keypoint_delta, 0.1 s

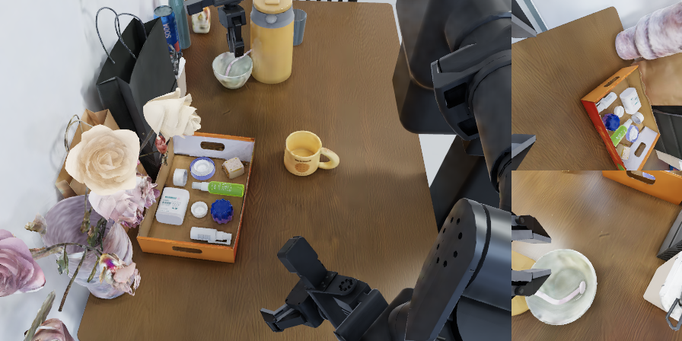R -67 810 1081, 9 96 -27, -38 28 88, 33. L 35 799 338, -55 71 44, 62 0 78, 106. Camera 950, -1 79 61, 100 1 0

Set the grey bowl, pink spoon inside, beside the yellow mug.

R500500539484496487485500497 L500500500497500496503500503
